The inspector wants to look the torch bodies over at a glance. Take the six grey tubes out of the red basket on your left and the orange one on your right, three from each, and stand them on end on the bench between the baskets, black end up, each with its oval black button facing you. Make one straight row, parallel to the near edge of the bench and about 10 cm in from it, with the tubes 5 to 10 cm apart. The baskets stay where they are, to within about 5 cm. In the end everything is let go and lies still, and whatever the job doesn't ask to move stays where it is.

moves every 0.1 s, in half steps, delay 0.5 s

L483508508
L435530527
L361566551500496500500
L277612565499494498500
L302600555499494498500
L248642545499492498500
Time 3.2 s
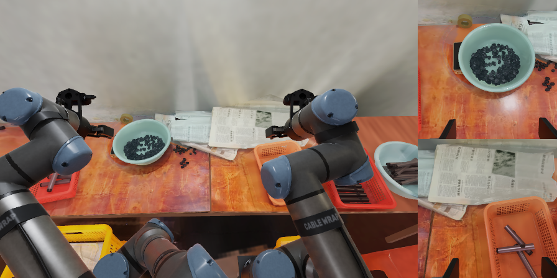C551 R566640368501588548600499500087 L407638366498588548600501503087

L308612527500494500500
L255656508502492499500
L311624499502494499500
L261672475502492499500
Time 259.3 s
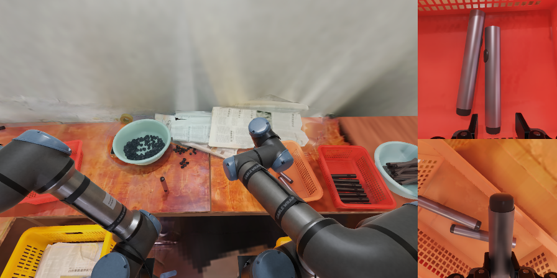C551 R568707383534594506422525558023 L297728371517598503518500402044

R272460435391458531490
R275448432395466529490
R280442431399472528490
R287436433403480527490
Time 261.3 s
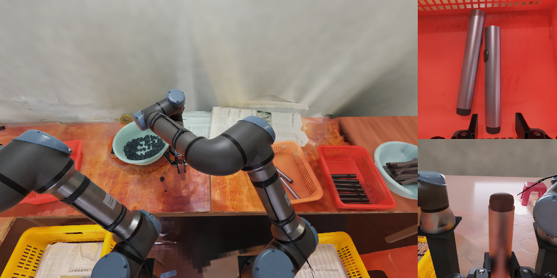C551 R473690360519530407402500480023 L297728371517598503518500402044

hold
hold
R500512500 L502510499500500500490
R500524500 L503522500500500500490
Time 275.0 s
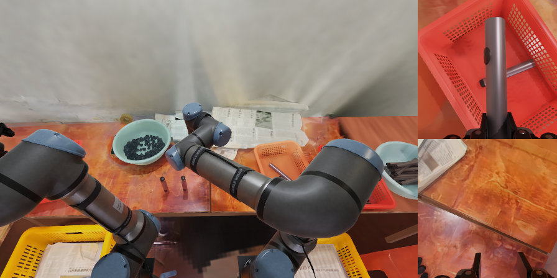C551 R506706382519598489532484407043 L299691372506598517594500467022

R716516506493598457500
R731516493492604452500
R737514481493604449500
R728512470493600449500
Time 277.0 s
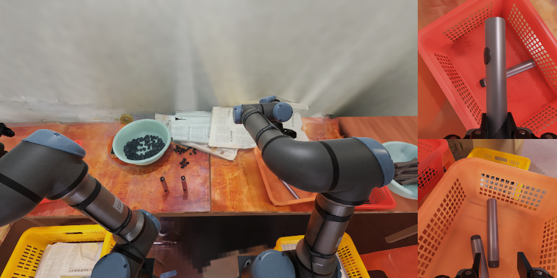C551 R589712382530577443411500454043 L299691372506598517594500467022

R502510493503500503500
R515534475507500505500
R530564448515500509500
R540588422520502512500
R544596408523502512500
R537584416519502511500
R526560437513500507500
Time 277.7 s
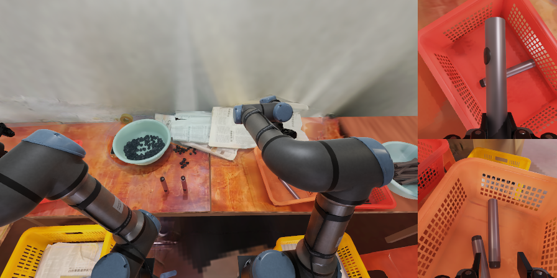C551 R590712382530577443411500454043 L299691372506598517594500467022

R514536460508500504500
R507518477
R503508487
R499504493
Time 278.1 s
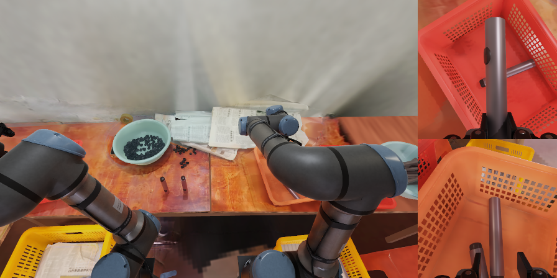C551 R595723373526582450411500454043 L299691372506598517594500467022

R499502496
hold
hold
hold
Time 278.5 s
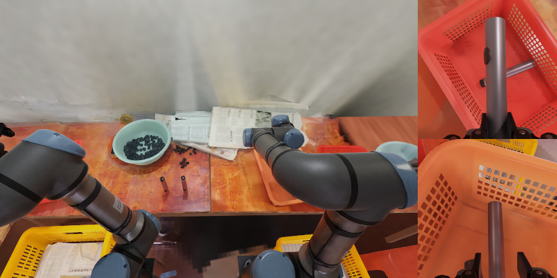C551 R597727369525584452411500454043 L299691372506598517594500467022

hold
hold
L506502501499498498490
L520510502499494493490
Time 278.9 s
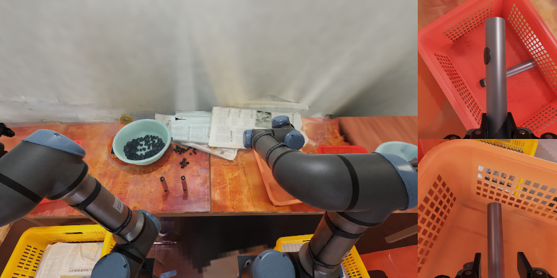C551 R597727368525585453411500454043 L299691372506598517594500467022

L545522502497486484490
L577536502497476474490
L609550502495466463490
L644558499494454451490
L674562498489446442490
L702564496484436433490
L725562492477428424490
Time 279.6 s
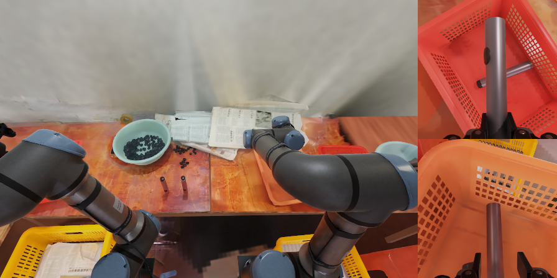C551 R597727368524585453411500454043 L301692372509598517595497469022

L746558489467422418490
L759550486459418412490
L702534489466438432490
L708524486459436430490
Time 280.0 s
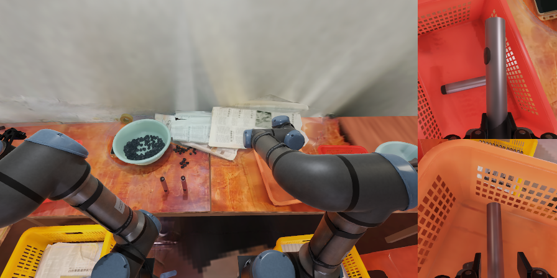C551 R597727368524585453411500454043 L317700372524595517597478487022

L714514484451434427490
L731508480440428417490
L744500477430424410490
L746490476423426408490
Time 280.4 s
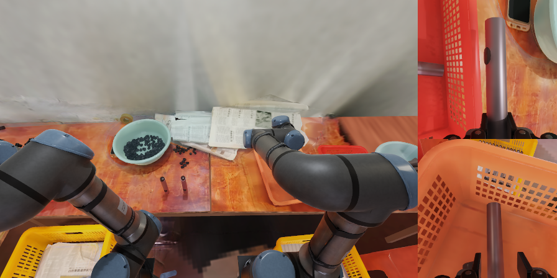C551 R597727368524585453411500454043 L349708371552583518579444524022

L737480475417430407490
L724474475414436410490
L706468478412442414490
L686466478415448420490
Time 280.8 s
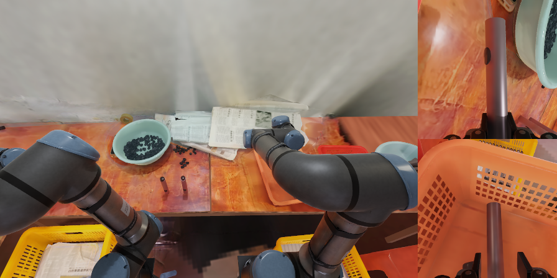C551 R597727368524585453411500454043 L375710369571567520548432556022

L664466480421456428490
L640468482427464435490
L615472487438470445490
L589476489451478455490
